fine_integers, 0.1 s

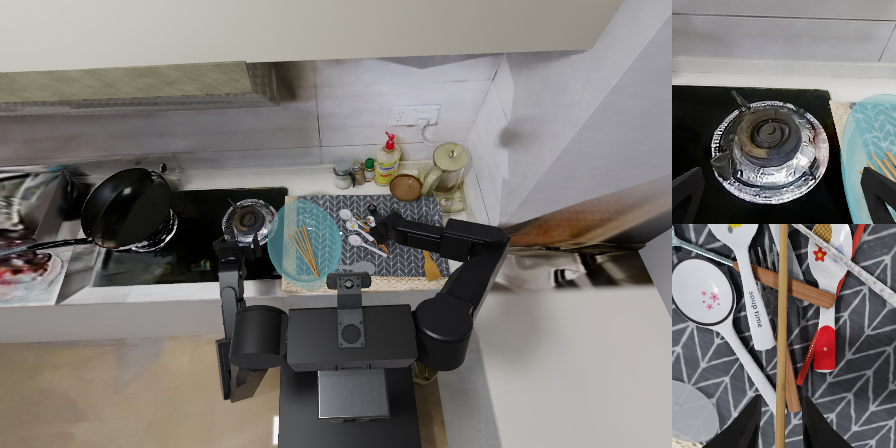R 442 -141 78, 18 10 -98, 50 -87 0, 25. L 401 347 199, 93 1 -37, 2 -100 3, 99. Camera -171 23 1298, 48 0 -88, -3 -100 -2
44200,-14080,7848,-29689,-7935,-3155,2475,40055,34665,19872,25854,592,17601,9940

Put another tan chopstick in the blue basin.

44152,-14053,7422,-29706,-7931,-3079,2589,40070,34642,19862,25845,597,17602,9933
